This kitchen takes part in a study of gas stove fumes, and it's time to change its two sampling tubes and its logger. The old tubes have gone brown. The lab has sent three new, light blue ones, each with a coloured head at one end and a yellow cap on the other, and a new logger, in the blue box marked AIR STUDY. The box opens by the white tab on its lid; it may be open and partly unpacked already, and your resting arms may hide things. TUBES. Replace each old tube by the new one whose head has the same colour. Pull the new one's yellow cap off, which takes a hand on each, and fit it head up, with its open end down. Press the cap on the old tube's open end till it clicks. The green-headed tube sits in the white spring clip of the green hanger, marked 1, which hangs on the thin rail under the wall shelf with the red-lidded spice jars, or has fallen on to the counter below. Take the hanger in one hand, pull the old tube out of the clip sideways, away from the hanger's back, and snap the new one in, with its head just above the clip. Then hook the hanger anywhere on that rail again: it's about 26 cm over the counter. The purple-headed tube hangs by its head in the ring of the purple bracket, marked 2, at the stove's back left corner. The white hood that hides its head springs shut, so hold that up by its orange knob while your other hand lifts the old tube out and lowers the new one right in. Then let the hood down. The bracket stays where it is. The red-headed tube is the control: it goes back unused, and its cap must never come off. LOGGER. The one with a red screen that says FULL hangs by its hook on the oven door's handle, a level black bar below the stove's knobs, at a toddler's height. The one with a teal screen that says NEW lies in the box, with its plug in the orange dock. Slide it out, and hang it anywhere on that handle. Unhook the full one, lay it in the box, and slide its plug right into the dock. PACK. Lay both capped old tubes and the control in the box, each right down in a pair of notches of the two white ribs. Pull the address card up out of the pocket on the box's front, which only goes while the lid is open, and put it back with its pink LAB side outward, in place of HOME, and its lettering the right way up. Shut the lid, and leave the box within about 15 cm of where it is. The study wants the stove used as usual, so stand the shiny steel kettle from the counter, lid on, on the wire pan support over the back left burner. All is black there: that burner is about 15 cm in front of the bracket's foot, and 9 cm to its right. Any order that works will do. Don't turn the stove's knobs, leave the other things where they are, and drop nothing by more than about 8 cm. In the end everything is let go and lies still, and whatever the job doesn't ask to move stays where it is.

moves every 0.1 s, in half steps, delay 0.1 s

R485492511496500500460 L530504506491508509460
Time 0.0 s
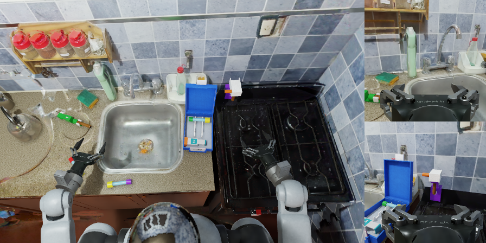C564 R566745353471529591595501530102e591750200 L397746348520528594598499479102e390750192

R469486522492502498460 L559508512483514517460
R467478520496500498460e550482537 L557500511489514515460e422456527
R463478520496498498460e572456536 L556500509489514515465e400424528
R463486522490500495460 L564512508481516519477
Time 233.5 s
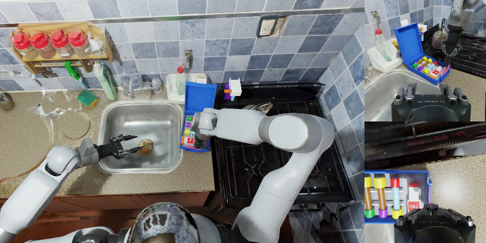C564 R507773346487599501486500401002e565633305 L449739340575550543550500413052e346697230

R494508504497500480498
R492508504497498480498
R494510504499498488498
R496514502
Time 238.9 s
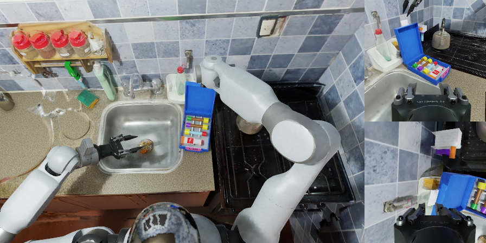C564 R514720408494585552510552415021e565627298 L449739340575550543550500413052e346697230

R506514558500500500478
R510520573500500500487
R507542555
R504560536e505544542
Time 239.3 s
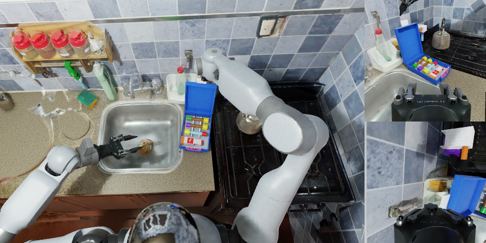C564 R515724420493585552510553416000e563632304 L449739340575550543550500413052e346697230

R499574522e510546541
R493534484
R493494447
R488472433
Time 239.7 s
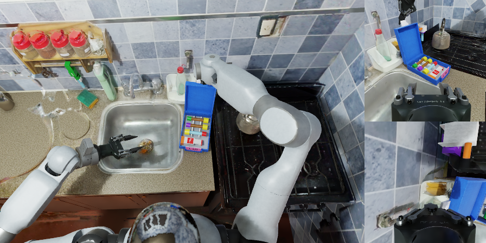C564 R515732418494585552510552415000e565635307 L449739340575550543550500413052e346697230

R486482427
R489490423
R487492423
R487498423
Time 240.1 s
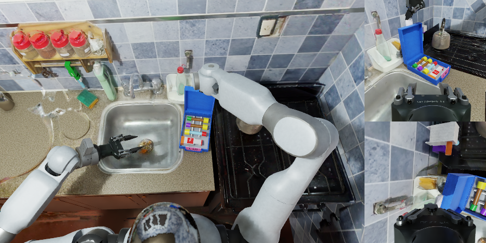C564 R512728402494585552509553416000e570628298 L449739340575550543550500413052e346697230

R487502421
R489506421e499468456
R489510421e491464455
R493514423
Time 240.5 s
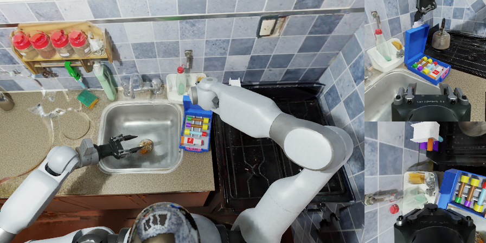C564 R510728389493585552509553416000e572624291 L449739340575550543550500413052e346697230

R493518423
R491524425e488476465
R490528427e478472465
R496530430
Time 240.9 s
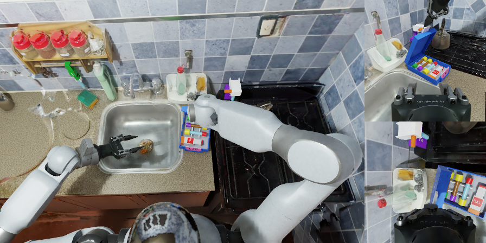C564 R508732376493585552509553416000e570620285 L449739340575550543550500413052e346697230

R496538430
R492544431e477486487
R492546435e467484488
R496550442
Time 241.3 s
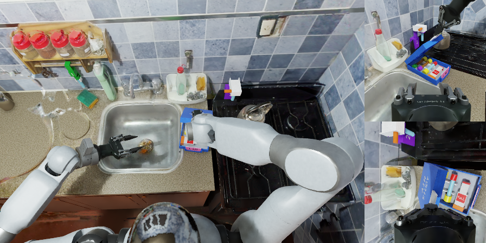C564 R506739363493585553509553416000e567618283 L449739340575550543550500413052e346697230

R497558444
R495562444
R495566448e468508532
R497568452e464514540
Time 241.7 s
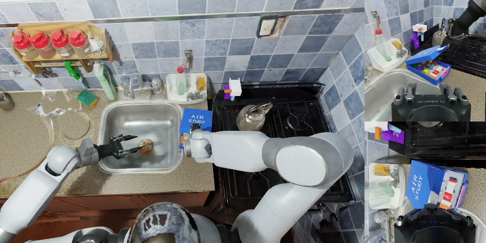C564 R505750354493585553509553416000e563619287 L449739340575550543550500413052e346697230

R499568454
R502566464
R501560476
R503552484e497538552
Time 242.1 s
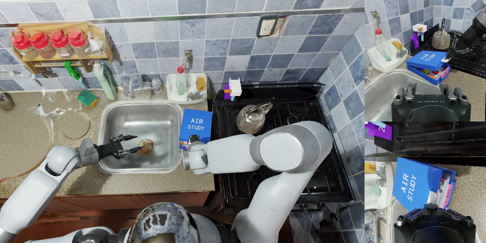C564 R504762349493585553510553416000e558623295 L449739340575550543550500413052e346697230

R503542486e505538546
R501532488
R501526490
R502516492
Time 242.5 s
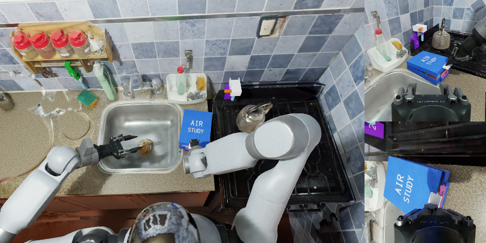C564 R504768347493585552510553416000e557628302 L449739340575550543550500413052e346697230

R502514494
R502514496e509520519
R502514496e511522521
R500514498
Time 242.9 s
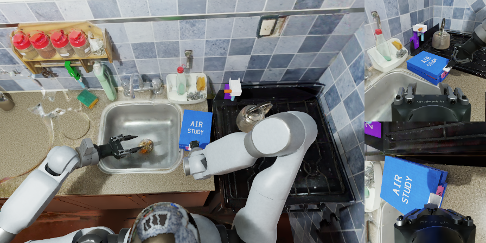C564 R505771346494585552510552415000e557630305 L449739340575550543550500413052e346697230

R500514500
R500514500
R500508500
hold
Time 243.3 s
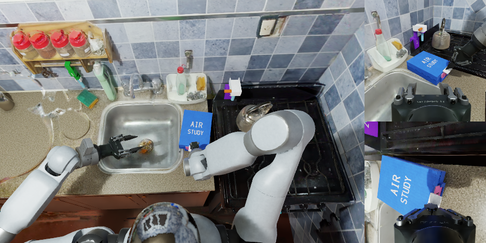C564 R505773346494585552510552415000e558632306 L449739340575550543550500413052e346697230

hold
hold
R507462490
R513422481
R527402482
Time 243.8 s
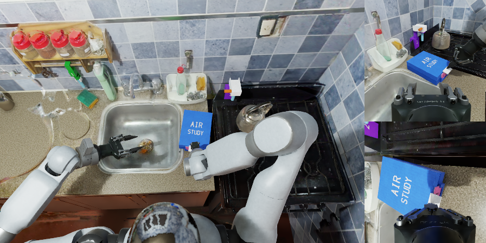C564 R506766344494586551510551415000e562628300 L449739340575550543550500413052e346697230

R541406482
R549408485e545434358
R551408485e530438344
R534442496
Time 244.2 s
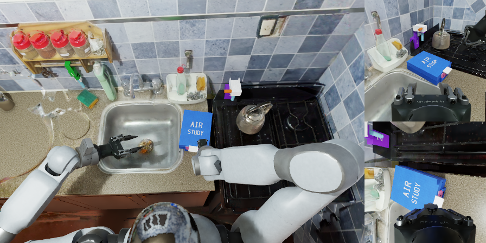C564 R515748341494586551511551415000e571617279 L449739340575550543550500413052e346697230

R512478501
hold
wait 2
R500500498500500500540
R500500498500500500540
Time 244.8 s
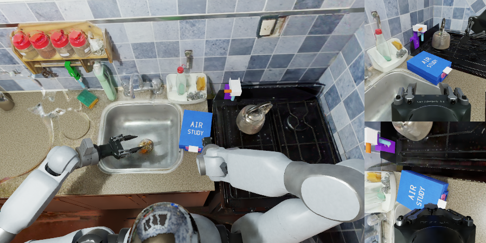C564 R516745341494585552510552415008e573614270 L449739340575550543550500413052e346697230

R500500498500500500540
R500500500500500500524
R500500500502500500512
hold
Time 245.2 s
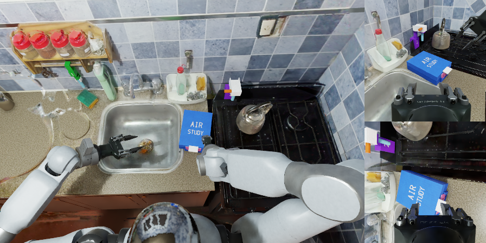C564 R516745341494585553510553416050e573614270 L449739340575550543550500413052e346697230

hold
hold
hold
hold
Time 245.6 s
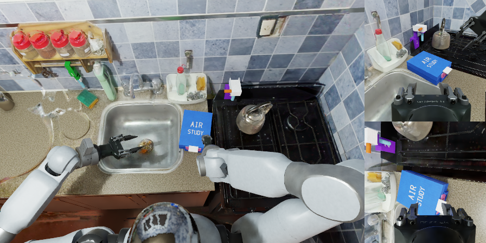C564 R516745341494585552510553416051e573614270 L449739340575550543550500413052e346697230

hold
hold
hold
hold
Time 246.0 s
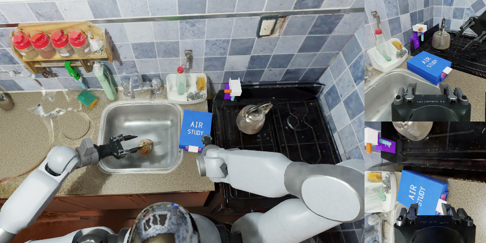C564 R516745341494585553510553416051e573614270 L449739340575550543550500413052e346697230

hold
hold
hold
hold
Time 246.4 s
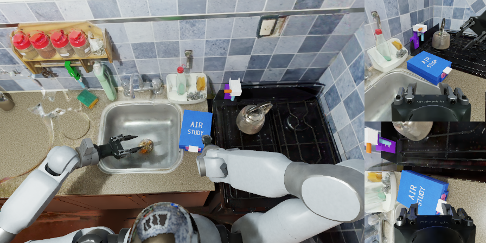C564 R516745341494585553510553416051e573614270 L449739340575550543550500413052e346697230

hold
hold
hold
hold
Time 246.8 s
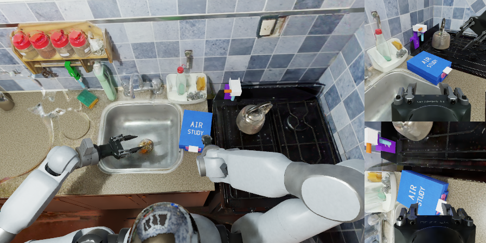C564 R516745341494585553510553416051e573614270 L449739340575550543550500413052e346697230

done
